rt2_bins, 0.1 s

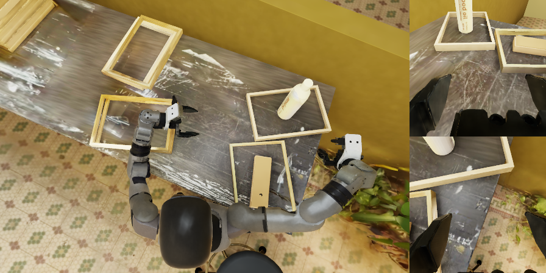R 224 -466 141, 59 -2 -80, -6 -100 -1, 80. L 335 -3 136, 4 -94 -35, -100 -4 1, 81. Camera 30 -41 917, 31 1 -95, 0 -100 -1

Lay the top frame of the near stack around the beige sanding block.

1 128 128 128 128 128 128 1 128 128 128 128 128 128 0
